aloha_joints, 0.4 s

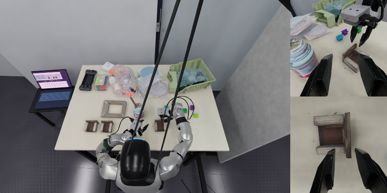R joints -77 -50 62 42 16 10 85, 342 -160 76, -4 37 -93, 100 0 -4, 32. L joints -41 33 -22 -45 -81 61 41, 278 -26 163, 70 -66 -29, -69 -73 0, 37. Camera -97 -40 1034, 55 1 -84, 0 -100 -1
[-0.707, 0.574, -0.392, -0.793, -1.413, 1.062, 0.722, 0.46, -1.343, -0.872, 1.083, 0.733, 0.284, 0.172, 1.488, 0.40]

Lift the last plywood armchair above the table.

[-0.707, 0.574, -0.392, -0.793, -1.413, 1.062, 0.722, 0.48, -1.353, -0.857, 1.066, 0.744, 0.290, 0.140, 1.468, 0.41]
